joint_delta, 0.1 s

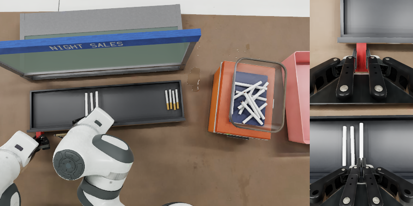R joints 55 43 -4 -77 -21 135 63, 525 204 47, 39 4 -92, 7 -100 -2, 7. L joints 0 -14 -6 -163 2 169 -10, 449 401 44, 34 3 -94, 8 -100 0, 18. Camera 446 18 877, 15 -2 -99, 0 -100 2

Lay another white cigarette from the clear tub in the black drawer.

R511513488507495502506494 L500500500500500500500482
